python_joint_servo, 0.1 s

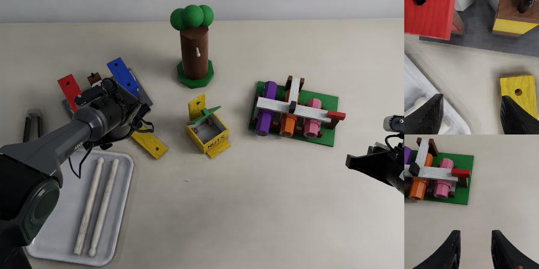R joints -2 54 -40 -2 43 2, 248 -330 218, 62 -7 -78, -12 -99 -1, 27. L joints -25 113 -70 19 51 -74, 362 203 60, 17 24 -96, 62 -78 -9, 51. Camera -2 1 856, 41 0 -91, 0 -100 0
right.servo_j([-0.041, 0.939, -0.695, -0.030, 0.754, 0.041])
right.gripper.move(0.027)
left.servo_j([-0.428, 1.965, -1.227, 0.330, 0.896, -1.292])
left.gripper.move(0.051)

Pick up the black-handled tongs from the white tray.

left.servo_j([-0.323, 1.895, -1.157, 0.258, 0.859, -1.064])
left.gripper.move(0.052)
